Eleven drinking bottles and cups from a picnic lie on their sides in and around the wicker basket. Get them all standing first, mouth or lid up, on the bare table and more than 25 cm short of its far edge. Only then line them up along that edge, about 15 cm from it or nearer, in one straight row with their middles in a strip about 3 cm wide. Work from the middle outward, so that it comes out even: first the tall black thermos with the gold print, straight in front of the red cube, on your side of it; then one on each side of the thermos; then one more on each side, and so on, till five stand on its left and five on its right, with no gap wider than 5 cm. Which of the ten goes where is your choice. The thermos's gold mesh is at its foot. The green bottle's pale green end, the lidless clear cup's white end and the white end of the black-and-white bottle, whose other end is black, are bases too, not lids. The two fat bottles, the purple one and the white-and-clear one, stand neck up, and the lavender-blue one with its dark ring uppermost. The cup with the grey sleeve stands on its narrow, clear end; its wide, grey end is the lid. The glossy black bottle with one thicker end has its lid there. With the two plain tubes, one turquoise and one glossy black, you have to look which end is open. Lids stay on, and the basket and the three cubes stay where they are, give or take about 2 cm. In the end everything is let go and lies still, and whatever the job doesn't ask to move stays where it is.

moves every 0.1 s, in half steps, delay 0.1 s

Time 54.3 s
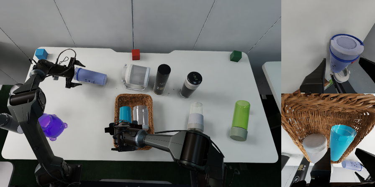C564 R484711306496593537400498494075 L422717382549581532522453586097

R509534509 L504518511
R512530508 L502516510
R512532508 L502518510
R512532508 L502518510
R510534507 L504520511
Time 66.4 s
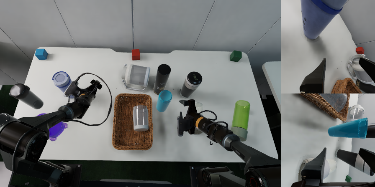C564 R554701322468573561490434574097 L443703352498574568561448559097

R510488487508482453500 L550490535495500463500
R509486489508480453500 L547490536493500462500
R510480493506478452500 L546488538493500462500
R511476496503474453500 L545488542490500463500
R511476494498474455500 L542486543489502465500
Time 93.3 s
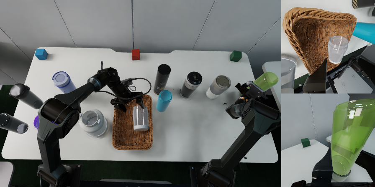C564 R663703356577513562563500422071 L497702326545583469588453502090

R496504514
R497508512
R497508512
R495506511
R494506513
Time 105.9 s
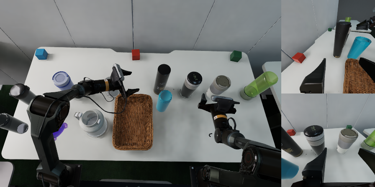C564 R592691337514541590599503484095 L500692360587536532534502406097

R462476512510488493500 L541480505503506497500
R467476516511490494500 L536478507503504497500
R470478519511492496500 L533478510503504497500
R467480520511492496500 L535480509503504497500
R482476520511496496500 L525480507
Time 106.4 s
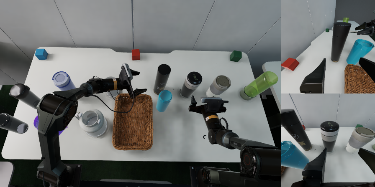C564 R581693337503544590600502495095 L508693360589536528530500405097

R489474524511498496500 L521478507505504498500
R491474525512498497500 L518476508505502498500
R490472526512498497500 L518476508
R492470527515498496500 L516476507505502498500
R494466528515498496500 L515476507
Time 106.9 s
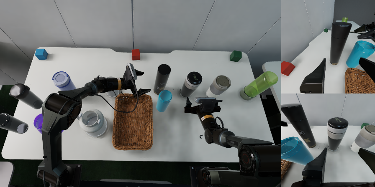C564 R575696338498547588600502501095 L514694360590536526528500404097

R496466529515500496500 L514476508
R496466529514500498500 L513476506503502497500
R499468528514500498500 L512476508
R504468526514502498500 L508474508
R506466525516502498500 L504474506505502498500
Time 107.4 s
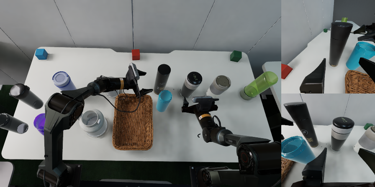C564 R572696338495548588600502504095 L516695360590536525527499404097

R509464524516502498500 L501474507505502498500
R512464523517504497500 L499474506505500498500
R512462523517504497500 L499474506505500498500
R514462524517504497500 L499474506506500496500
R511466520514504498500 L499474506505500498500
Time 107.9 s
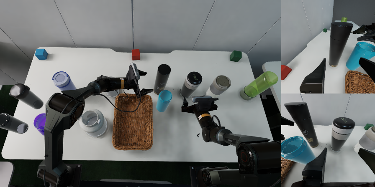C564 R571696339496547588600501504095 L517695360590536524526499404097

R507474514512502499500 L499476506505500498500
R506484507507502499500 L498480504
R505490504 L498490504
R504496502 L497498501
hold
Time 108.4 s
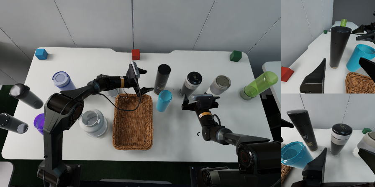C564 R572692341496542591600500504095 L517692361590535525526501403097

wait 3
L524510511
L544518520
L540520518
L545528511
L544528509
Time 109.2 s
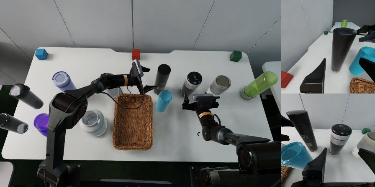C564 R572692342497542591600500503095 L522692364591534525526502403097

L543526511
L534524507
L528522506
L524520504
L524518504
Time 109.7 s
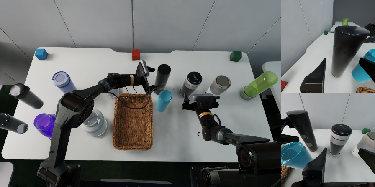C564 R572692342497542591600500503095 L528695365591534525526502403097

L523518503
L521518503
L521520503
L522520501
L515520500
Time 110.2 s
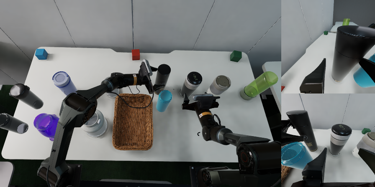C564 R572692342497542591600500503095 L532696367591534525526502404097

L510516498
L505514498
L505514498
L505514498
L505514498499500502460
L503512497499500502460
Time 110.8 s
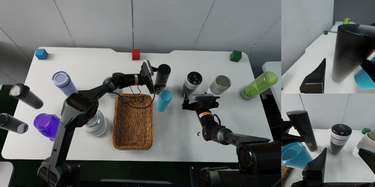C564 R572692342497542591600500503095 L533697367591534525526501404090

L503508497500500500460
L500502500500500500460
L499502502500500500460
L499502502500500500460
L499502502500500500460
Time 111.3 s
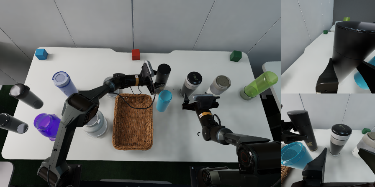C564 R572692342497542591600500503095 L534698367590534525526501403063

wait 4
L497476501500498500490
L496450500
L478446519500480500490
L464442537500466500490
L453442556503458497490
L448440567505456494490
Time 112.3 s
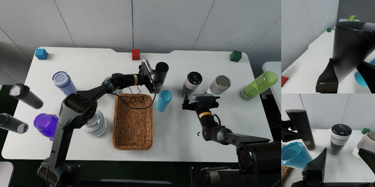C564 R572692342497542591600500503095 L529697369586539534537500407063

L447438570506456492490
L445438574509458491490
L444438576509458491490
L446436577510460491490
L446436577510462491490
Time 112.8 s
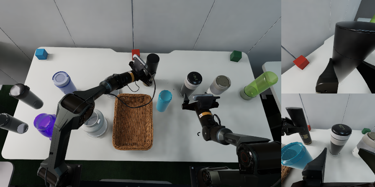C564 R572692342497542591600500503095 L518697382571541557562501422063

L448438578510464491490
L451438581511466490490
L453442580512466488490
L453448580511468490490
L454452578511470490490
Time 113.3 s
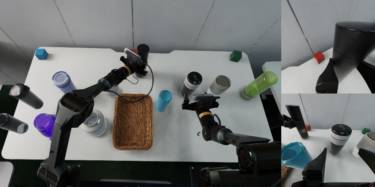C564 R572692342497542591600500503095 L506697397553542574580502441063

L470448557513480490490
L474456550513482490490
L474460548510482491490
L479460541510486491490
L488466527510492493490
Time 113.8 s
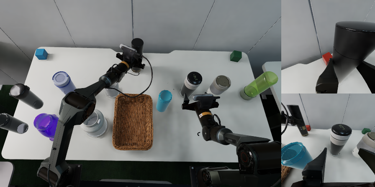C564 R572692342497542591600500503095 L500697406543540581588501453063

L493474516510496493490
L497484512511498496490
L497490512511498496490
L498494510509498495490
L496500509506498496490
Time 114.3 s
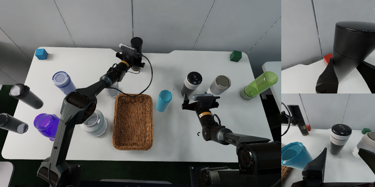C564 R572692342497542591600500503095 L500697408542537583589501454063

L497504507
L495510506
L494510504
L495512502
L495518502
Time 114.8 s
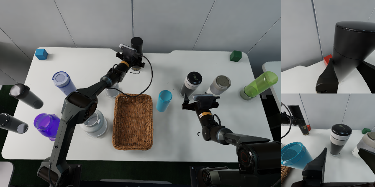C564 R572692342497542591600500503095 L500698409542535584589501454063

L495516502
L493516501
L493516501
L493516501
L493516501
L493516501
